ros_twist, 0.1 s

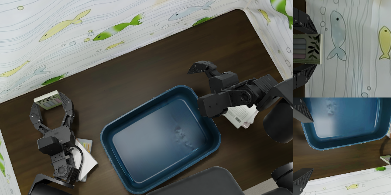R 339 -187 138, 36 34 -87, 93 -6 37, 108. L 495 243 91, 98 1 -17, 1 -100 0, 76. Camera 161 37 1032, 23 -9 -97, -37 -93 0

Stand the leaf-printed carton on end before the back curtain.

right_twist: {linear: {x: -0.144, y: -0.141, z: -0.086}, angular: {x: -0.78, y: 0.31, z: 0.59}}
right_gripper: {position: 0.108}
left_twist: {linear: {x: 0.000, y: 0.000, z: 0.000}, angular: {x: 0.00, y: 0.00, z: 0.00}}
left_gripper: {position: 0.066}
